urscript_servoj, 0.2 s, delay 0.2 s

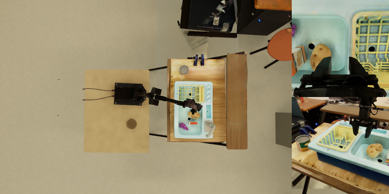R joints -11 19 -13 0 84 -13, 375 -72 122, -4 -1 -100, -3 100 -1, 32. Camera 108 -86 1995, -2 4 -100, 100 4 -2
servoj([-0.1853, 0.3232, -0.2339, 0.0015, 1.4623, -0.2347])
rq_move(97)

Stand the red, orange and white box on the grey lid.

servoj([-0.3653, 0.4629, -0.4688, 0.0240, 1.5401, -0.4655])
rq_move(91)
